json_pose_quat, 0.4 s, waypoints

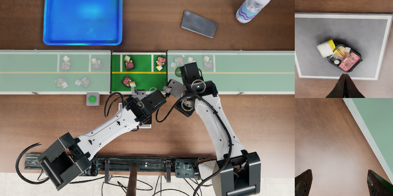R 257 -183 91, -1 -1 -100, 84 -55 0, 59. L 199 2 59, -2 2 -100, 2 -100 -2, 0. Camera 157 -17 998, 12 -2 -99, 2 -100 2
{"right": {"position": [0.257, -0.183, 0.091], "rotation": [0.001, 0.880, 0.476, -0.007], "gripper": 0.059}, "left": {"position": [0.199, 0.002, 0.059], "rotation": [0.008, -1.000, -0.012, 0.009], "gripper": 0.000}}

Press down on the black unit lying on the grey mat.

{"right": {"gripper": 0.060}, "left": {"position": [0.197, 0.001, 0.052], "rotation": [0.008, -1.000, -0.011, 0.010]}}
